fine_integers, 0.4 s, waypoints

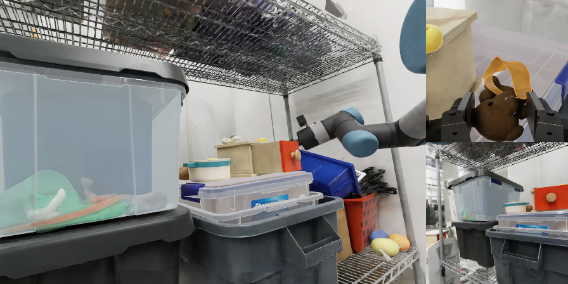R 885 -234 322, 76 57 -33, 60 -80 1, 41. Camera 276 345 287, 88 -47 12, -46 -88 -8
88496,-23390,32205,-21833,-7336,-15534,4066

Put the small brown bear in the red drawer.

83196,-23111,39526,-25446,-6392,-12511,194
